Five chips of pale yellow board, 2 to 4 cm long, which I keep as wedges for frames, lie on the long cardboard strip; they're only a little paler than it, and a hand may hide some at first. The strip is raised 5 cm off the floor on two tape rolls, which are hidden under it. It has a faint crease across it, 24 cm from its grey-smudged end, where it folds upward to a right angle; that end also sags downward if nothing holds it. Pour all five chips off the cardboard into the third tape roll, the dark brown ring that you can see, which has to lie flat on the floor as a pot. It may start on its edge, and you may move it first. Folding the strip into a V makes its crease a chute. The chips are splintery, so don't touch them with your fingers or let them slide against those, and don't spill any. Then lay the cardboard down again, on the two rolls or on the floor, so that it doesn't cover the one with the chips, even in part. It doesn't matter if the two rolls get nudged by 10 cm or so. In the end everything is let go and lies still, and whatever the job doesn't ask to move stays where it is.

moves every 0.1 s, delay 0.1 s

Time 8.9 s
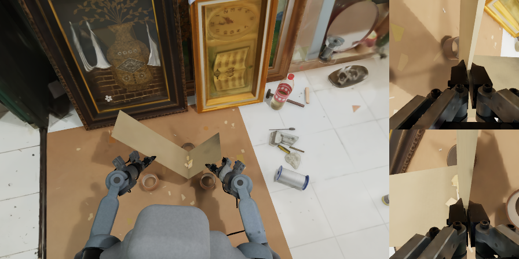C563 R514848375452570554567568471003e569794246 L449831382541568561566432531003e397791248

R500492512494499499498 L501496513493500500498e477490532
R500492513495500499498 L501495513494501500498
R501493511495500500498e513493526 L501496512495501500498
R501493512495500500498e519489528 L500496511495500500498e483489527
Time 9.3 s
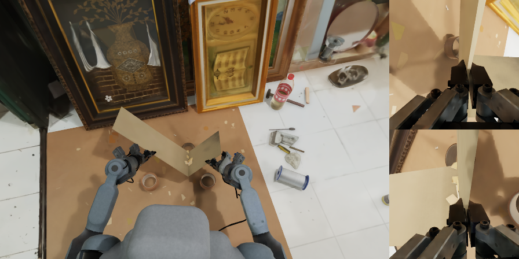C563 R514846379452574547567565465003e573793256 L448830387541573554566435538003e392789260

R501493511495499499498 L502497510495500500498e478485526
R499494509495500499498 L501498509495501500498
R501495509496500499498e514489523 L501498509496501500498
R500495509496500500498e519485524 L500498509496501500498e486487521
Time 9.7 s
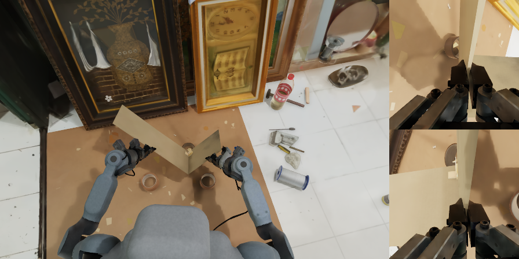C563 R514844382452578541567563460003e577790264 L448828391542577549566438542003e387785270

R501495509496500499498 L502498508496500500498e483484522
R500495509496500499498 L501498508496501500498
R501496508497500499498e512487520 L501499507497501500498
R501496508497500500498e518483520 L501499507497500500498
